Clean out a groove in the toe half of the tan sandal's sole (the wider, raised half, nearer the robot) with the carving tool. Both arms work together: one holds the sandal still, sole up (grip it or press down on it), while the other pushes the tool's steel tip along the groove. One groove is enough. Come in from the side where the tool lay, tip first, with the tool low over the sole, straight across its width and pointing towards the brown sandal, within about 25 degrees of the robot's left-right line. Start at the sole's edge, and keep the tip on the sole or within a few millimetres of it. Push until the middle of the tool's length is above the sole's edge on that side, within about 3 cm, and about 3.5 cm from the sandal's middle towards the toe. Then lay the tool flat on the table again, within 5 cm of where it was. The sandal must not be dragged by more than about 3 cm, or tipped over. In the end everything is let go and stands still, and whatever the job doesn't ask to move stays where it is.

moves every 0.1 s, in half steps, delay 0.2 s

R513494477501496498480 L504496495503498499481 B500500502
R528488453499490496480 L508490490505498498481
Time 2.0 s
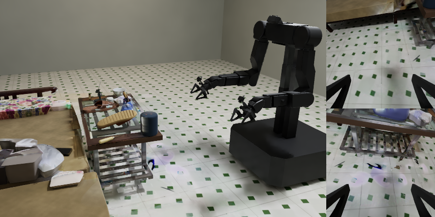C520 R555674792419556483469484594099e664648835 L601670657425553460463517591099e713647693

R536478428499486496490 L508482488505498498489
R547480417498484495500 L511472481503496499500
R549482418498484495500 L513472477504494501500
R535492449499490496500 L507478481
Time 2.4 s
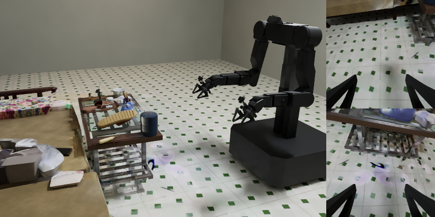C520 R559671783422558478463485592079e664648833 L603670657428558462463514592079e713647693

R533490450499490496500 L507480481502496501500
R540490442500488494500 L511480481503496497500
R547482421498486495500 L511472476503496499500
R536488443497490497500 L505472481
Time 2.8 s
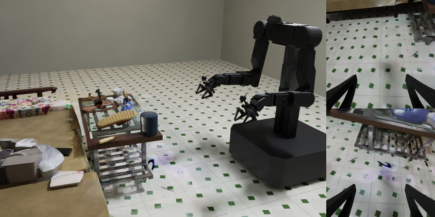C520 R564669774425561474457486589079e665649830 L605669655430561463461512591079e714647692

R534488446498490495500 L505474481501498503500
R541490445500488494500 L507474481504496501500
R547480421498484495500 L509468476502494501500
R536486443497488497500 L500470481
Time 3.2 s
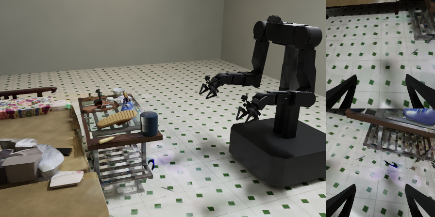C520 R570666765429563469451488586079e666650826 L607667654432564464460510591079e715647691

R531484450499490497500 L500470481501498503500
R534484446502490494500 L504470478504496501500
R544476420498486495500 L506464472501494503500
R546472414495484496500e487500472 L503464474501496503500
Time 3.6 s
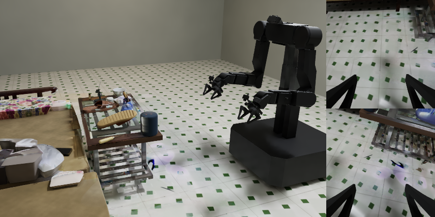C520 R576665756434567465445489583079e666650822 L609665652435567465459508591079e715646690

R541470421498484495500e478498477 L504466476502496501500
R535466426499484497500 L506464472502496501500
R515470452497490501500 L499468480
R524472445496490499500 L501468479501496503500
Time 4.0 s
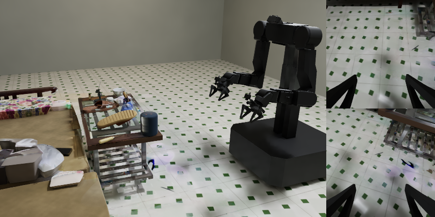C520 R585662742441570459437492577079e665650817 L611663649438570466457505590079e715646688

R529474438499488497500 L505472481504496501500
R537466420497486497500e469494468 L505464474501496503500
R523472442496490499500e465494485 L501470479
R521476448500488500500 L500470481501496503500
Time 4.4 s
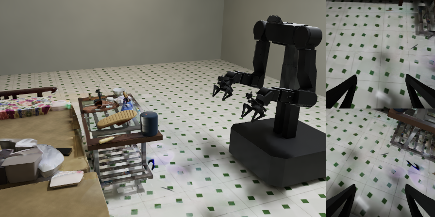C520 R591659732446571455433496574079e663650812 L613661647440573468456503590079e715645687

R527484450501488496500 L502470482504496501500
R534478436499486497500 L504466476502496501500
R527478444499490497500e468492478 L501468479
R521484454499492497500e462490488 L498472482499496504500
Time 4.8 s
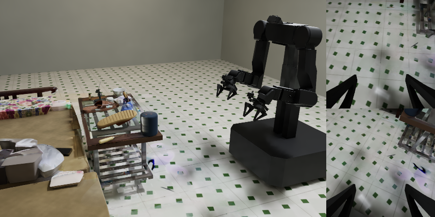C520 R595655723450572451428497569079e659649808 L615659646442576469455502589079e715644685

R515488463502490501500 L498476487501496503500
R514496473503492499500 L499474485
R514496473503492499500 L499474485
R512492472501494498500e466490494 L499476485499498504500
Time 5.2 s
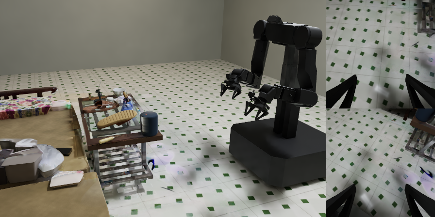C520 R599653716454572448425499566079e655648805 L616658644443577469454501589079e714644684

R513486471e463488495 L498478487
R510490478503492503500 L497478486501498504500
R503502491504496501500 L498478487
R503504491503496499500 L497478486
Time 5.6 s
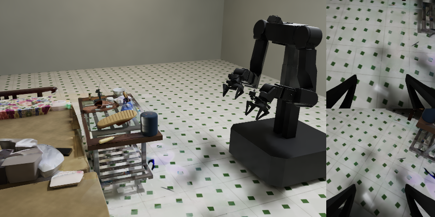C520 R602651711456572446423501564079e652646803 L616657644444577470454500589079e715644684

R505498487e470490502 L498478487499498504500
R504494489e470490502 L498480489
R499496497504494506500 L496478488
R496504505 L493480489
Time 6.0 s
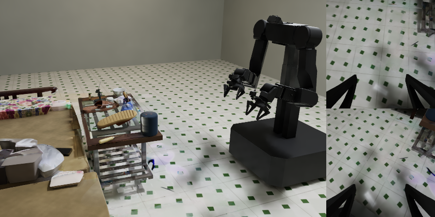C520 R603650708458572445422502563079e650646803 L617656643444578471453500588079e715644683

R499504504 L493480489
L495482490
L495484492
R497502503 L496486492
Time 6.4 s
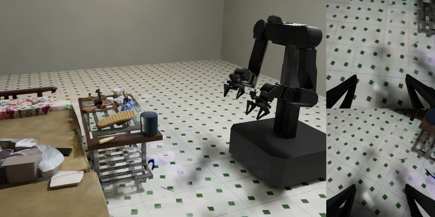C520 R603651709457572446422501562079e648645803 L617656643444577470453500588079e714643683

L497492497
L499496497
hold
B504498500
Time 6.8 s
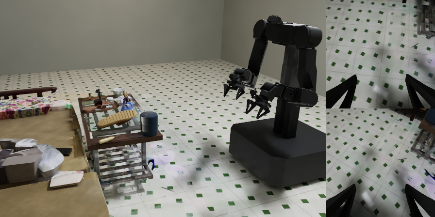C520 R602651709457573446422500562079e647645803 L616654642443577470453500588079e714643683

B509495500
B513493500
B516491500
B518490500
B518490500
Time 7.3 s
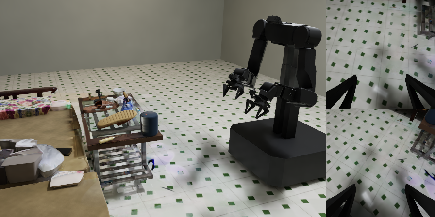C520 R600651709457573446422500562079e645645804 L614654642443577470453500588079e712643683

B518490500
B519490500
B519490500
B519490500
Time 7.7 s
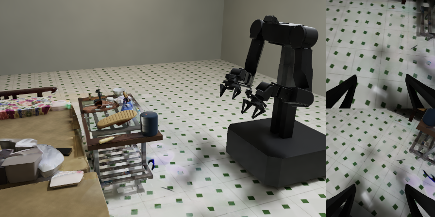C520 R596651710457573446422500562079e640645804 L609654643443577470453500588079e707643683

B518490500
B518490500
B518490500
B518490500
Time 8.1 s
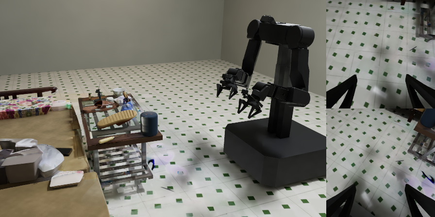C520 R591651711457573446422500562079e636645805 L604654643443577470453500588079e702643684

B518490500
B518490500
B519490500
B519490499
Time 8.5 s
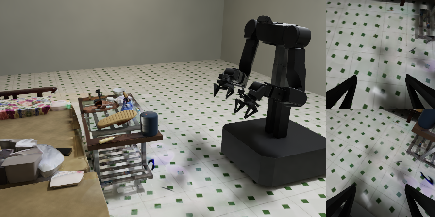C520 R586651711457573446422500562079e631645805 L600654644443577470453500588079e697643684

B519490500
B519490500
B518490500
B518490500
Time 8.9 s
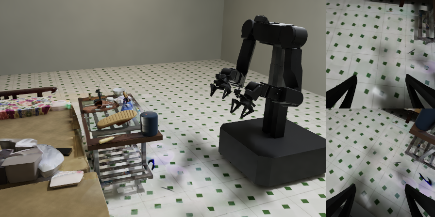C520 R581651712457573446422500562079e626645806 L595654644443577470453500588079e692643685

B518490500
B518490500
B518490500
B518490500
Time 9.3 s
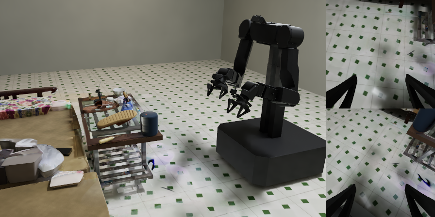C520 R576651712457573446422500562079e621645806 L590654645443577470453500588079e688643685

B518490500
B518490500
B519490500
B519490500
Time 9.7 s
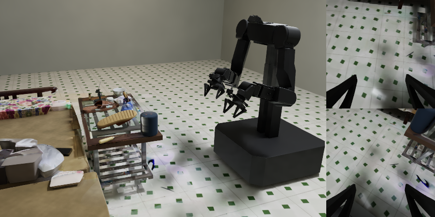C520 R571651713457573446422500562079e616645807 L585654645443577470453500588079e683643686

B519490500
B519490500
B518490500
B518490500
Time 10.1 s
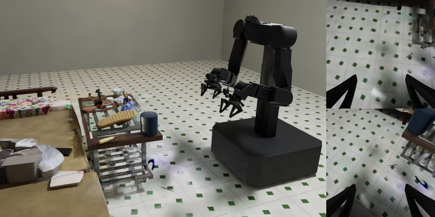C520 R566651713457573446422500562079e611645807 L580654646443577470453500588079e678643687

B518490500
B518490500
B518490500
B518490500
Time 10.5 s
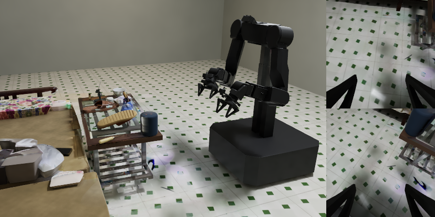C520 R562651714457573446422500562079e607645808 L575654646443577470453500588079e673643687

B518490500
B519490500
B519490500
B519490500
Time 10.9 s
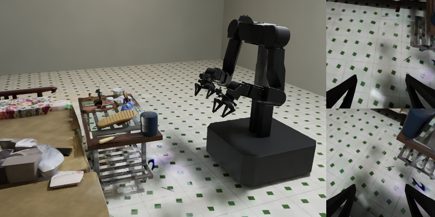C520 R557651714457573446422500562079e602645809 L571654647443577470453500588079e668643688

B519490500
B518490500
B518490500
B518490500
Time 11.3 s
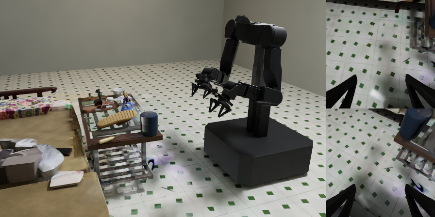C520 R552651715457573446422500562079e597645809 L566654647443577470453500588079e663643688

B518490500
B518490500
B518490500
B518491500
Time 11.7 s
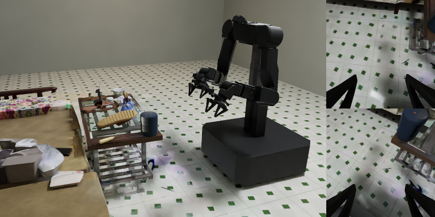C520 R547651716457573446422500562079e592645810 L561654648443577470453500588079e658643689

B519491500
B519490500
B519490500
B519490500
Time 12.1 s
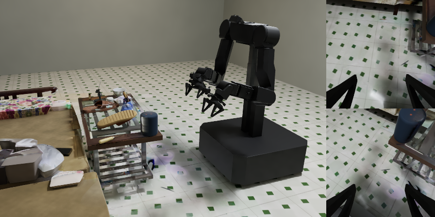C520 R542651716457573446422500562079e587645810 L556654648443577470453500588079e654643689

B518490500
B518490500
B518490500
B518490500
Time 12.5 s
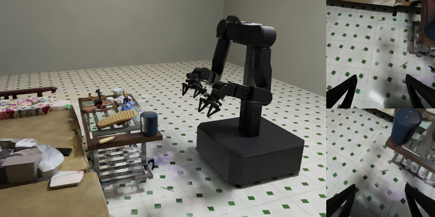C520 R537651716457573446422500562079e582645811 L551654649443577470453500588079e649643690

B518490500
B518490500
B518490500
B519490500
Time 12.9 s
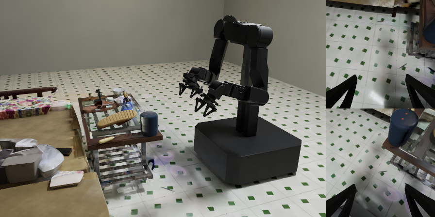C520 R533651717457573446422500562079e578645811 L546654650443577470453500588079e644643690

B519490500
B519490500
B518490500
B518490500
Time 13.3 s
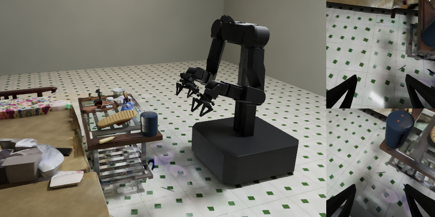C520 R528651718457573446422500562079e573645812 L541654650443577470453500588079e639643691

B518490500
B518490500
B518490500
B519490500
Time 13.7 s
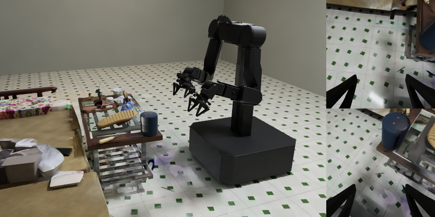C520 R523651718457573446422500562079e568645812 L537654651443577470453500588079e634643691

B519490500
B519490500
B519490500
B518490500
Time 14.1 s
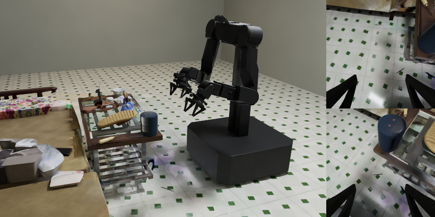C520 R518651719457573446422500562079e563645813 L532654651443577470453500588079e629643692

B518490500
B518490500
B518490500
B518490500
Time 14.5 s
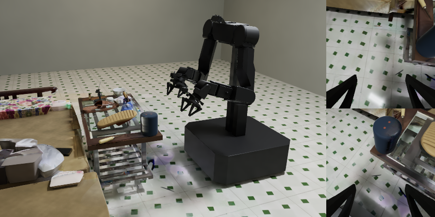C520 R513651719457573446422500562079e558645813 L527654652443577470453500588079e625643692

B518490500
B518490500
B518490500
B519490500
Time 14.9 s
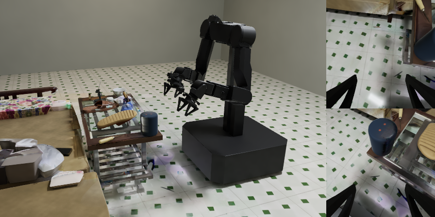C520 R508651720457573446422500562079e553645814 L522654652443577470453500588079e620643693

B519490500
B519490500
B519490500
B518490500
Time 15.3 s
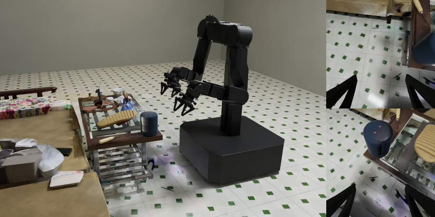C520 R504651720457573446422500562079e548645814 L517654653443577470453500588079e615643694

B518490500
B518490500
B518490500
B518490500
